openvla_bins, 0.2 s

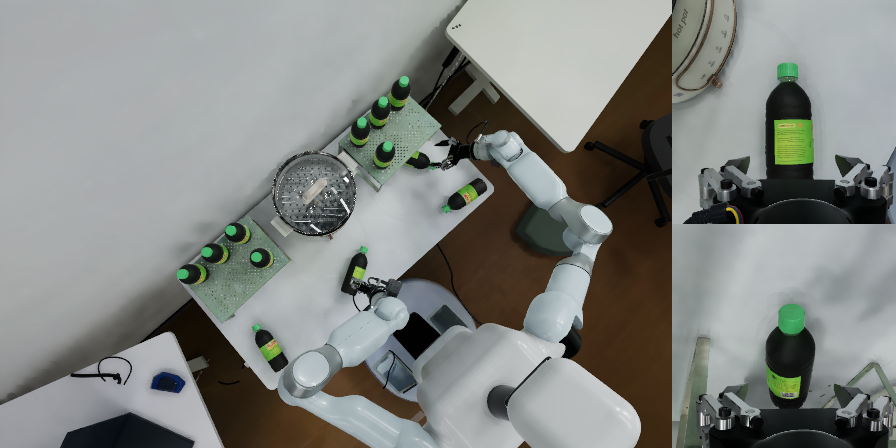R 367 -263 1535, -67 -4 74, -37 89 -29, 89. L 96 208 1468, -24 -19 95, 88 37 29, 90. Camera 1594, 0 -13 -99

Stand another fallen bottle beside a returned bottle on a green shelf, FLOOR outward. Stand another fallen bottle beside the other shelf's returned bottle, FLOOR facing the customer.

121 128 136 128 128 128 255 127 128 129 124 137 127 255
